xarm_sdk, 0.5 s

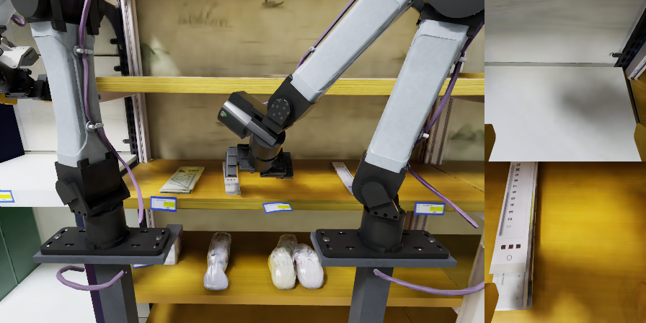R 211 -29 52, 74 9 -66, 8 -100 -6, 93. L 270 510 218, 84 0 -55, 1 -100 1, 93. Camera -414 -8 282, 95 2 -31, 2 -100 0
right.set_servo_cartesian([211.5, -29.0, 51.9, -175.2, -48.4, 0.8])
right.set_gripper_position(850)
left.set_servo_cartesian([269.6, 510.1, 218.0, 178.8, -56.7, 1.7])
left.set_gripper_position(850)

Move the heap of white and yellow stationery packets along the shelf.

right.set_servo_cartesian([218.1, 55.7, 63.2, -168.8, -51.1, -6.8])
